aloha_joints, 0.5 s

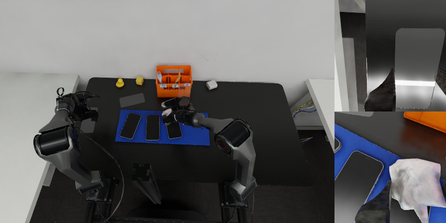R joints 43 113 -65 -29 16 39, 365 -15 32, 46 27 -85, 47 -88 -2, 84. L joints 22 96 -59 -6 48 20, 309 410 75, 15 1 -99, 4 -100 -1, 68. Camera -112 -9 921, 49 2 -87, 3 -100 0
[0.387, 1.668, -1.025, -0.102, 0.838, 0.357, 0.69, 0.743, 1.969, -1.137, -0.506, 0.272, 0.684, 0.84]

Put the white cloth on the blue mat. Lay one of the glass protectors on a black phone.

[0.387, 1.668, -1.025, -0.102, 0.838, 0.357, 0.64, 0.820, 1.874, -0.956, -0.753, 0.256, 0.994, 0.80]
